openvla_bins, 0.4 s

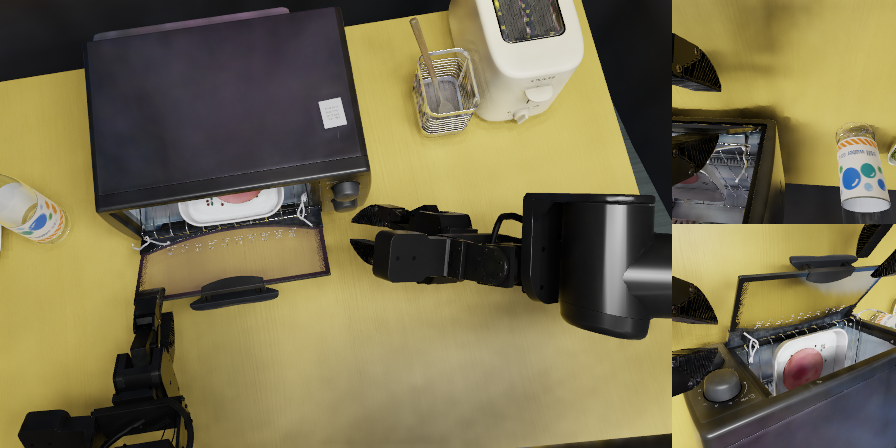R 36 10 854, -61 -12 78, 7 -99 -10, 21. L -234 111 870, -12 -58 80, -10 -80 -59, 37. Camera 977, 0 -24 -97

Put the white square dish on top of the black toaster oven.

86 129 130 127 128 115 48 129 142 148 147 123 128 86
